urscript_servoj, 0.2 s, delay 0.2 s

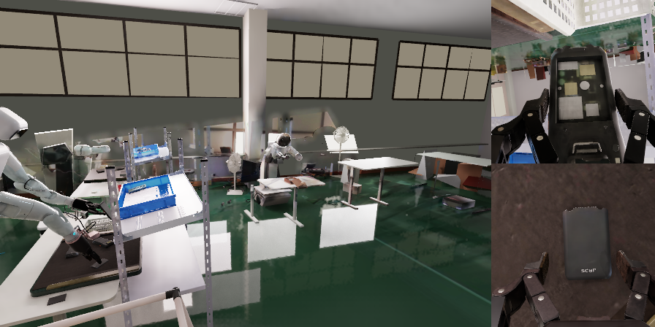R joints 80 -68 -93 45 -80 -32 53, 492 -88 56, 27 37 -89, 77 -64 -4, 74. L joints -30 48 18 -23 10 56 -131, 480 428 161, 91 -20 -37, 25 96 11, 70. Camera 898 -1632 938, 32 92 -21, 95 -33 0
servoj([1.4043, -1.1919, -1.6242, 0.7871, -1.3989, -0.5672, 0.9252]) # right
rq_move(62) # right
servoj([-0.5155, 0.8407, 0.3193, -0.3939, 0.1709, 0.9831, -2.2786]) # left
rq_move(72) # left

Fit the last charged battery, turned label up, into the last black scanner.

servoj([1.5532, -0.9914, -1.8125, 1.0967, -1.5368, -0.6797, 1.5329]) # right
rq_move(84) # right
servoj([-0.5159, 0.7833, 0.3793, -0.5075, 0.3603, 1.0618, -1.8017]) # left
rq_move(137) # left
